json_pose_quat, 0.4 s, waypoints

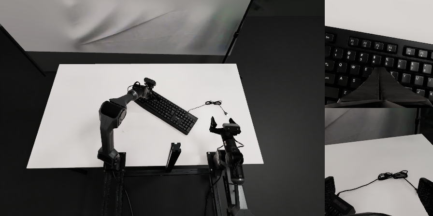R 188 -299 200, 96 2 -27, -2 -99 -13, 100. L 421 99 67, 39 -19 -90, -44 -90 0, 0. Camera -184 48 1073, 45 -2 -89, -1 -100 2
{"right": {"position": [0.188, -0.299, 0.200], "rotation": [0.048, -0.796, 0.048, -0.601], "gripper": 0.100}, "left": {"position": [0.421, 0.099, 0.067], "rotation": [0.052, 0.949, -0.220, 0.219], "gripper": 0.000}}

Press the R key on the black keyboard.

{"left": {"position": [0.425, 0.094, 0.050], "rotation": [0.049, 0.952, -0.222, 0.206]}}
